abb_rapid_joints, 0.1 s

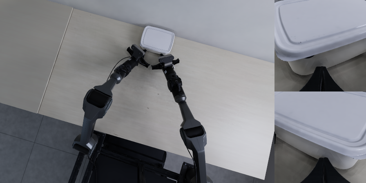R joints 32 160 -130 7 6 -7, 598 75 22, 73 47 -51, 54 -84 1, 0. L joints -7 142 -84 34 -28 -24, 593 181 19, 82 -34 -46, -38 -92 1, 0. Camera 281 122 880, 8 3 -100, 32 -95 0
T_ROB_R: MoveAbsJ [31.8,160.2,-130.3,6.8,5.7,-7.1], vmax, fine, tool0;
T_ROB_R: g_MoveTo 0.0;
T_ROB_L: MoveAbsJ [-6.6,141.5,-84.3,33.7,-27.9,-23.6], vmax, fine, tool0;
T_ROB_L: g_MoveTo 0.0;

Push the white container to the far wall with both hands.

T_ROB_R: MoveAbsJ [31.3,160.1,-130.7,5.3,5.7,-5.7], vmax, fine, tool0;
T_ROB_L: MoveAbsJ [-6.1,141.3,-84.5,34.5,-27.2,-24.3], vmax, fine, tool0;
